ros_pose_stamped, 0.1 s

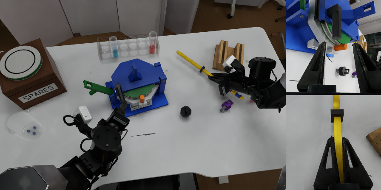R 462 -285 32, 66 54 -52, 64 -77 2, 10. L 323 67 152, 88 -32 -34, 11 -57 82, 39. Camera 72 32 721, 45 -6 -89, -13 -99 0
right_pose: {position: {x: 0.4617, y: -0.2849, z: 0.0315}, orientation: {x: -0.817, y: -0.302, z: -0.465, w: 0.160}}
right_gripper: {position: 0.0099}
left_pose: {position: {x: 0.3235, y: 0.0667, z: 0.1524}, orientation: {x: 0.768, y: 0.281, z: 0.440, w: 0.370}}
left_gripper: {position: 0.0393}

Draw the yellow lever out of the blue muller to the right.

right_pose: {position: {x: 0.4688, y: -0.2856, z: 0.0160}, orientation: {x: -0.822, y: -0.295, z: -0.459, w: 0.165}}
right_gripper: {position: 0.0000}
left_pose: {position: {x: 0.3266, y: 0.0713, z: 0.1545}, orientation: {x: 0.763, y: 0.289, z: 0.447, w: 0.367}}
left_gripper: {position: 0.0399}
